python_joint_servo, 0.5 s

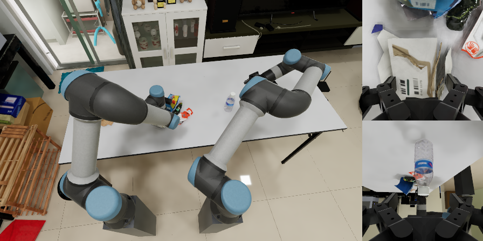R joints -222 -28 38 -44 -60 19, 652 -484 946, -20 84 -50, -97 -23 0, 85. L joints -213 -55 113 -147 -90 -6, 536 66 786, 0 0 -100, -44 -90 0, 75. Camera -147 -41 1812, 55 -2 -83, -4 -100 -1
right.servo_j([-3.867, -0.494, 0.658, -0.776, -1.049, 0.336])
right.gripper.move(0.085)
left.servo_j([-3.712, -0.966, 1.973, -2.573, -1.571, -0.112])
left.gripper.move(0.075)

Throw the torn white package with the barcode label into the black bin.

left.servo_j([-3.711, -0.978, 1.974, -2.562, -1.571, -0.111])
left.gripper.move(0.036)
